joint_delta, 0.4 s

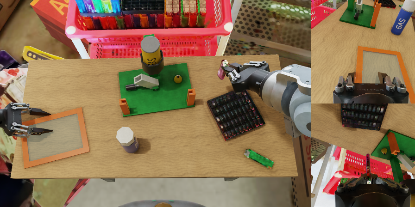R joints -133 -11 102 130 -72 37 -25, 470 -175 695, 61 35 -71, -49 87 1, 9. L joints 18 -8 33 -84 -48 0 68, 383 323 534, 8 -75 -66, -95 -25 17, 54. Camera 136 -29 1364, 34 4 -94, -1 -100 -4

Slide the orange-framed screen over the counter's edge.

R500500500500500500500491 L539569525414473468447501
